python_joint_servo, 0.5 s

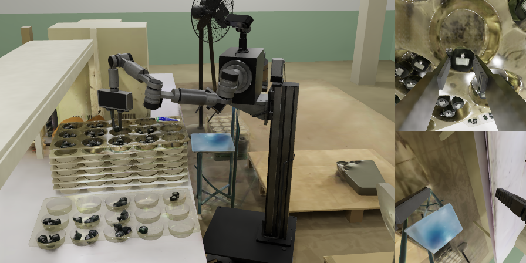R joints 95 -40 -98 -129 36 87 -55, 394 -408 58, 55 -1 -84, 84 -2 55, 92. L joints -12 55 -2 -68 -96 102 66, 584 431 250, 0 0 -100, -98 18 0, 29. Torso joints 652. Base. Head 59 43. Camera -276 2157 921, 25 -91 -34, -96 -27 0
right.servo_j([1.665, -0.706, -1.715, -2.259, 0.633, 1.513, -0.958])
right.gripper.move(0.092)
left.servo_j([-0.207, 0.966, -0.036, -1.186, -1.674, 1.774, 1.156])
left.gripper.move(0.029)
torso.move(0.652)
base.move(0.000, 0.000, 0.000)
head.move(1.036, 0.752)

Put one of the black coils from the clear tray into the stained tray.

left.servo_j([-0.182, 0.959, -0.032, -1.200, -1.663, 1.749, 1.152])
left.gripper.move(0.000)
head.move(1.035, 0.752)
